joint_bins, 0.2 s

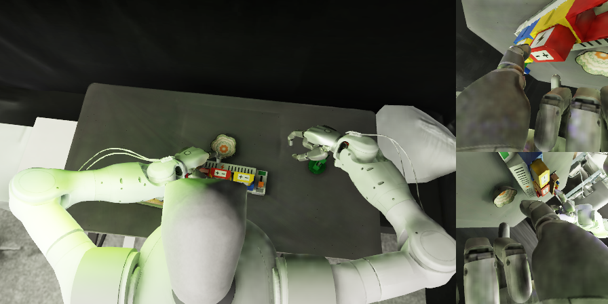R joints 95 -76 -19 94 -78 11 28, 424 -264 190, -10 57 -82, -99 -17 1, 32, tips -51 -70 199, -49 -110 198, -29 -73 101, -9 -77 96, 10 -85 87. L joints 96 -47 -32 115 -76 -15 -24, 367 0 129, -8 -49 -87, 98 -17 1, 55, tips -51 65 198, -50 130 198, -23 80 98, -2 81 92, 15 86 84. Camera 33 -36 1199, 35 -1 -94, 1 -100 1

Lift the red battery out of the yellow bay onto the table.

128 128 128 128 128 128 128 94 128 128 128 128 128 128 128 128 128 128 128 128 128 128 128 119 140 127 120 124 120 125 154 128 128 128 128 128 128 128 128 128 128 128 128 128 128 128
